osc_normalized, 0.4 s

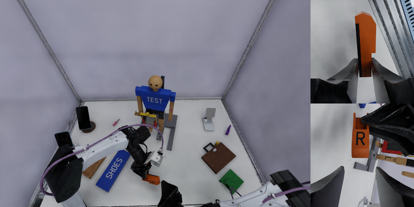R 85 -55 135, 62 69 -39, 41 14 90, 51. L 151 25 111, -51 -51 -69, -86 40 33, 19. Camera -79 -18 836, 69 -1 -72, -2 -100 0

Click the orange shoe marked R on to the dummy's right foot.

[0.087, 0.112, -0.068, -0.021, 0.012, -0.024, -0.15, -0.007, -0.002, 0.004, -0.008, 0.007, -0.008, 1.00]
